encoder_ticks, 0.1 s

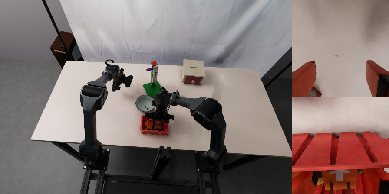R joints 46 115 -70 14 61 39, 196 -34 49, -26 2 -97, -5 -100 0, 63. L joints -11 124 -90 -1 45 100, 479 222 60, 29 -3 -96, -91 29 -28, 65. Camera -193 48 943, 54 0 -84, 2 -100 2
2572,3353,1254,2205,2738,2487,63,1924,3461,1027,2041,2555,3191,65

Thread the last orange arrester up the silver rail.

2572,3353,1254,2205,2738,2487,64,1918,3479,1016,2189,2532,3183,65
